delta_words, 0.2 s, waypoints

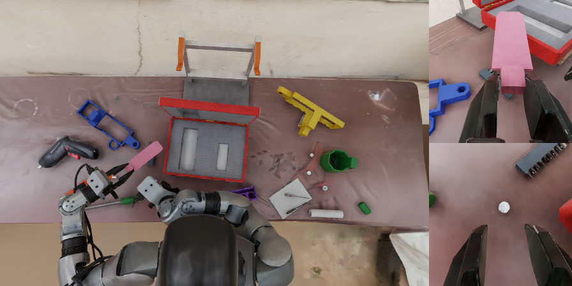R -160 800 -2, -40 82 41, 71 -1 71, 31. L -242 749 52, 72 35 59, 63 1 -78, 20. Camera 860, 2 98 17, 100 -2 0

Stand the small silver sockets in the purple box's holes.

R left 1 down 2 away 1 tipaway 0 open 1 L right 0 close 20
